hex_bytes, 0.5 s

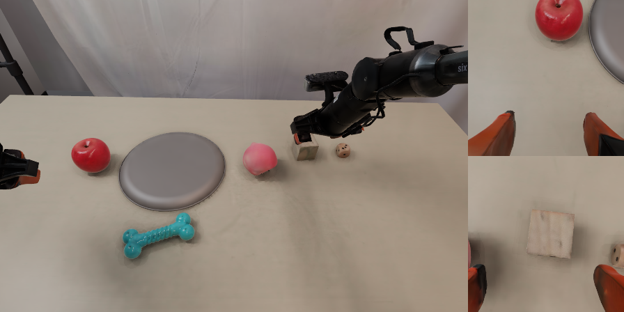R 192 392 458, -11 88 46, 97 0 23, 85. L -344 330 278, 0 86 52, 100 1 -1, 50. Camera 499, 1 71 70, 100 -2 0

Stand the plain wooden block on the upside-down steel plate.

7F580180F7E47F780D268800800801800800800802
